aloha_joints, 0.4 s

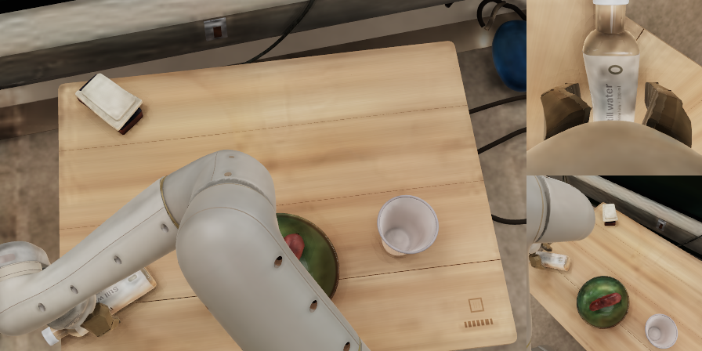R joints 37 54 56 85 -50 76 -13, 434 314 42, 10 -18 -98, 88 48 0, 103. Camera 154 54 1334, 34 -4 -94, -12 -99 0
[0.652, 0.948, 0.975, 1.490, -0.866, 1.327, -0.231, 0.63]

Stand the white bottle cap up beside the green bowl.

[0.655, 0.958, 0.971, 1.488, -0.873, 1.321, -0.222, 0.38]
